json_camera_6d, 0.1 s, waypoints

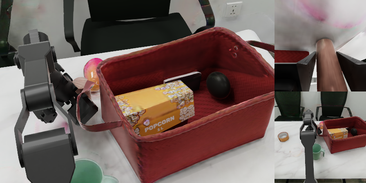R -141 28 939, 36 36 86, -61 -60 51, 40. Camera 720, 0 -71 -71
{"arm": {"position": [-0.141, 0.028, 0.939], "rotation": [-0.701, 0.713, -0.004, -0.613, -0.600, 0.515], "gripper": 0.040}}

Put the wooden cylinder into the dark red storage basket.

{"arm": {"position": [-0.155, 0.034, 0.931], "rotation": [-0.689, 0.725, -0.014, -0.630, -0.590, 0.506], "gripper": 0.000}}
